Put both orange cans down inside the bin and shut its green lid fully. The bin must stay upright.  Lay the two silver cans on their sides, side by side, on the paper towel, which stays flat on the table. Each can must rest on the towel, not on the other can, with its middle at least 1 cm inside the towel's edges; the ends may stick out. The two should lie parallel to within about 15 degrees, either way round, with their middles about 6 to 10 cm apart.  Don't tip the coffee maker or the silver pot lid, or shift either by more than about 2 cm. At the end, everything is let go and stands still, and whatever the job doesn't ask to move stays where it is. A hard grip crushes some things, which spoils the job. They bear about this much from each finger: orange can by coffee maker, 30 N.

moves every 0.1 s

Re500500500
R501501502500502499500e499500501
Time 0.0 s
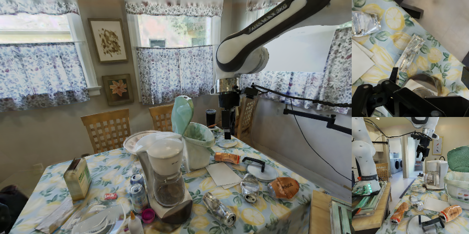C521 R545577379499594467454470416088e617472314

R501502505501505498500e498500501
R502504509502508496500e496500502
R504505514503512495500e494501504
R505507518504515494500e493501505
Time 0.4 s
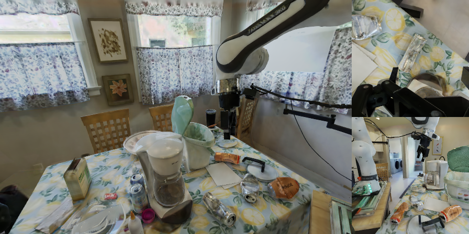C521 R546578381499595468447472420088e616472314

R506509522504517492500e491501506
R506510525505520491500e489502508
R506511528506522490500e487502510
R507512530506525489500e487502511
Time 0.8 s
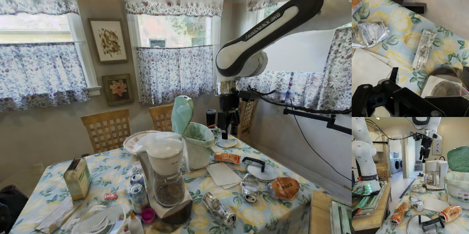C521 R548580387500596471430479432088e614473316

R508513532506527488500e486503513
R509514534506529488500e486504514
R510515536507530488500e486504516
R510515537507532488500e487505517
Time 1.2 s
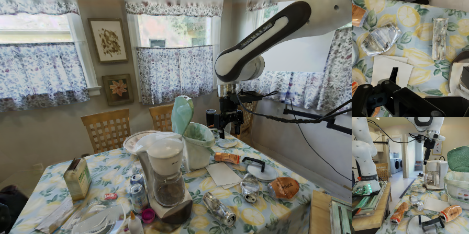C521 R551585395502597476411491455088e611473319

R511516537507533488500e487505518
R511517538508535489500e488506519
R512518538508536489500e489506520
R513518539508537490500e490507522
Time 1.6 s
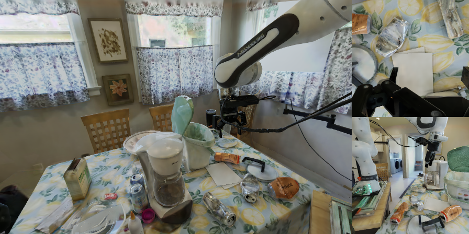C521 R555590405505598481401503489088e608475324

R514519539507537490500e492508523
R514519539507538491500e494508525
R514520538507539492500e496509526
R514520538507539493500e498509526
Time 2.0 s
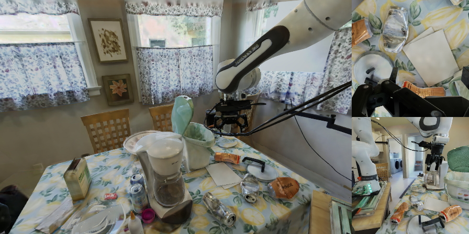C521 R559596415506599486405510528088e607477330

R513520537507539493500e499510526
R513519536507538494500e500510526
R512519535507538495500e502510526
R512519534507538496500e504511525
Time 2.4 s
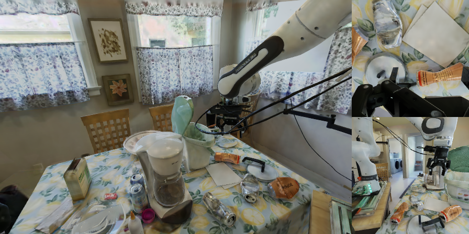C521 R564602425507599490423512563088e607479337

R513518533506537497500e505511525
R513518532506537497500e507511524
R512517531506536498500e508511524
R511516529506535499500e509511523
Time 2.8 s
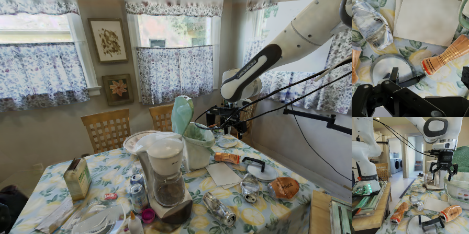C521 R568607433506600493453509588088e609482343

R510515528505533500500e510511521
R510513526505532500500e511511520
R509512525504530501500e511511519
R508511524504528501500e512510518
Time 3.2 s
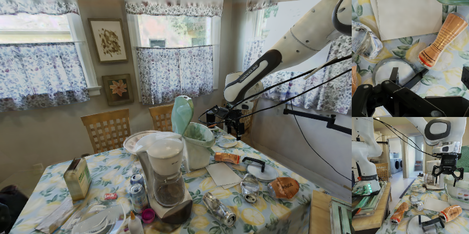C521 R572611440504600496483505598088e612485348

R508510522504526501500e512510517
R507509521503524501500e511509515
R506508519503522502500e511509513
R505507517503520502500e510508512
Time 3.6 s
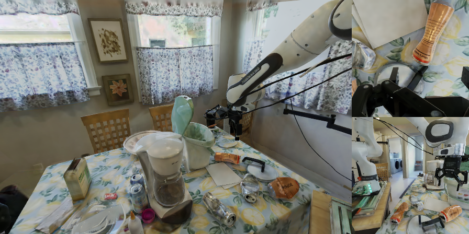C521 R575614445502600498507502600088e614487352

R504506515502517502500e509507510
R503505512502514501500e508506508
R502503510502511501500e507505507
R500502508502508501500e505504505
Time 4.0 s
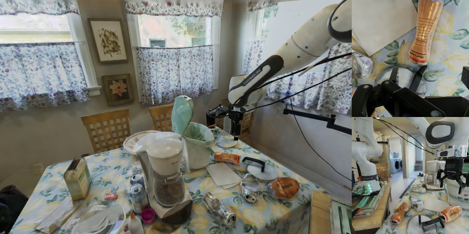C521 R576615448500600499520501598088e616488354

R500501506501505501500e504503504
R500500505
R499500504
R499500503
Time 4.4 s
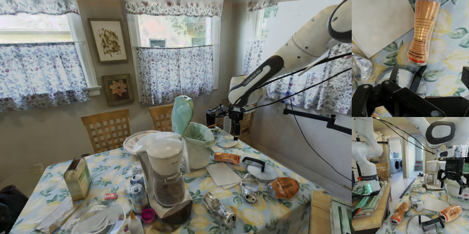C521 R576615448500600499523501597088e616488354

R499500503
R499500503
R500500502
hold
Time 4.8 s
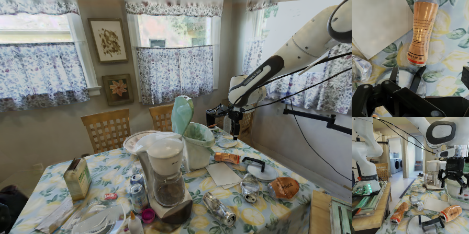C521 R576615449500600500524500597088e617489355

hold
hold
hold
R502510499501501501493
R504521498501503502493
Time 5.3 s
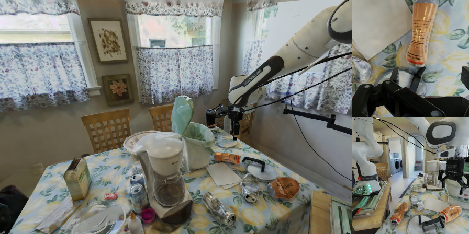C521 R576616449499600500524500597083e617489356

R510543494501506504495
R515561490501508505500
R518571488501509506500
R518575488502509505500
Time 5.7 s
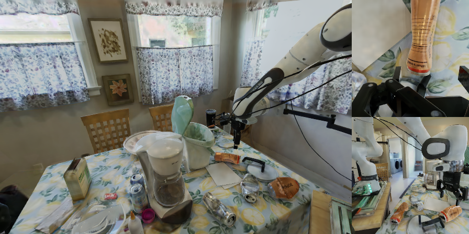C521 R579632448493600502532500595081e620495361

R513568491501507504500
R508560493501506502500
R503547497501503501500
R501539499
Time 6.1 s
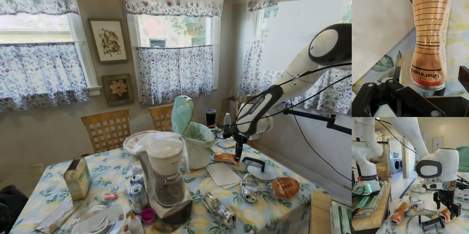C521 R581650446489599503537501593081e622503369

R500527502
R501520504
R503511504
R504506504
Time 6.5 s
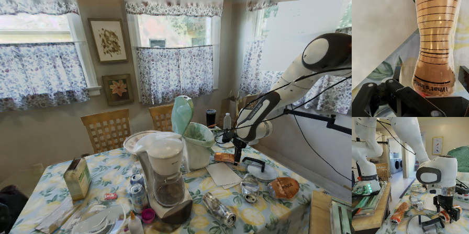C521 R579656446488599503537502593081e621508372

R505502503
R506501502
R506501501
R506501501
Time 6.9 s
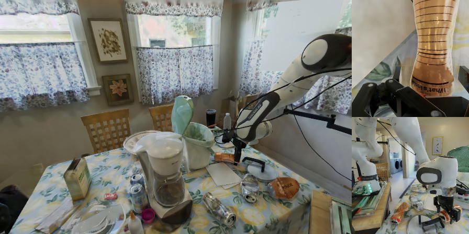C521 R580657446489599504537501593081e621508373

R505501501
R503499500
R502499500
R501498500
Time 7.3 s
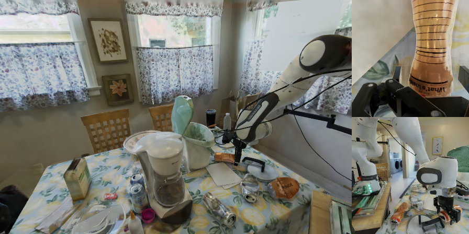C521 R580657446490599504537500593081e620508373

R501498499
R501498499
R501498499
R501498499
R501498499
R501498499
R500498499
R500499498
R500499498
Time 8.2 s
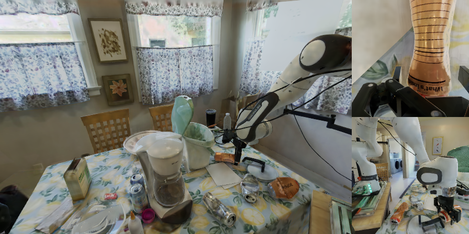C521 R581657447490599504537500593081e619508373

R500500498
R500500498
R500500498
R500500498
R500500498
R500500498
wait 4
R500499500500500500474
R500500500500500500474
R500500500500500500477
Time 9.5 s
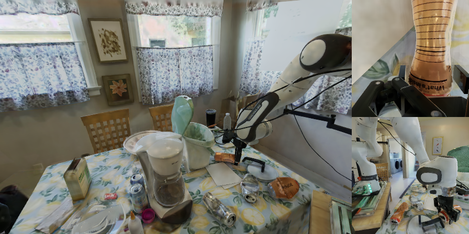C521 R581657446490599504537500593065e619508373

R500500500500500500486
R500500500500500500495
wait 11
R503490502
R506479504
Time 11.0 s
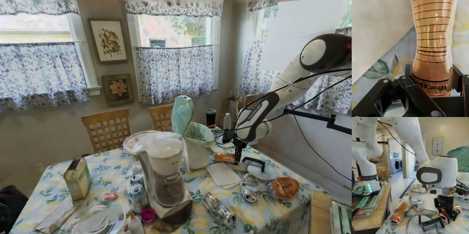C521 R581656447490599504537499593056e620507372

R511456508499499500500
R515436510499497500500
R518418509499488499500
R518408507498481499500
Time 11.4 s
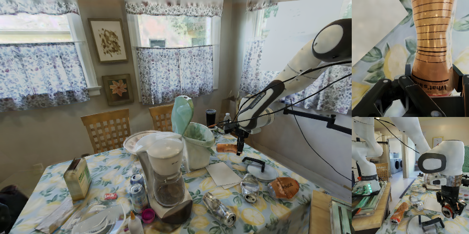C521 R586639451493600504532498595056e623499365

R516405501498470498500
R513406498498463497500
R506412498499457497500
R500418500499454497500
